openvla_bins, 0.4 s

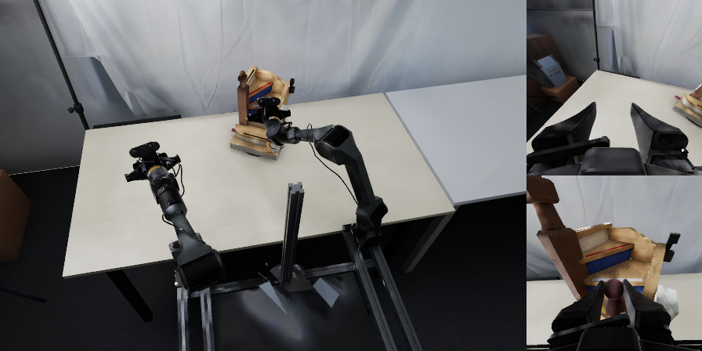R 8 -266 1434, -18 -58 79, 98 -14 12, 30. L -357 -48 1144, -44 -35 83, 88 -37 31, 53. Camera 1146, 0 -63 -78

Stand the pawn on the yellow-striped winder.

128 132 132 128 128 128 44 128 128 128 128 128 128 140
